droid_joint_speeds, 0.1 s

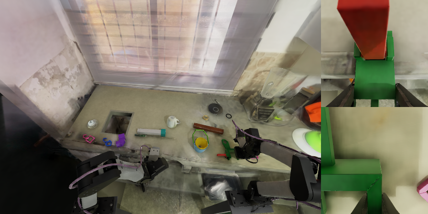R joints -9 80 32 -32 -1 -7, 222 -426 22, 17 -1 -98, -4 -100 0, 9. L joints -68 110 45 4 -37 -46, 233 91 9, 70 -13 -70, -19 -98 -1, 34. Camera -79 64 875, 64 -3 -77, -4 -100 0

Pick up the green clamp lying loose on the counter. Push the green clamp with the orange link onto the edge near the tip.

[0.00, 0.00, 0.00, 0.00, 0.00, 0.00, 1.00, -0.04, 0.08, 0.13, -0.07, 0.00, -0.03, 0.74]
